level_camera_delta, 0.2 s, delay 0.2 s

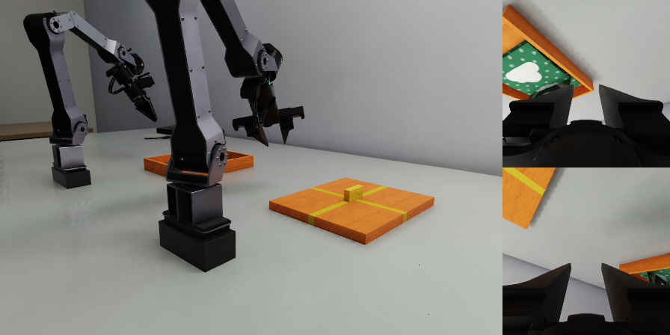R 60 128 827, 27 74 62, -96 20 18, 40. L -340 101 1182, 50 84 20, -23 -9 97, 33. Camera 260, 0 23 97, 100 0 0

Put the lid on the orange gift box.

R594525419512549511501 L441493481487434494501
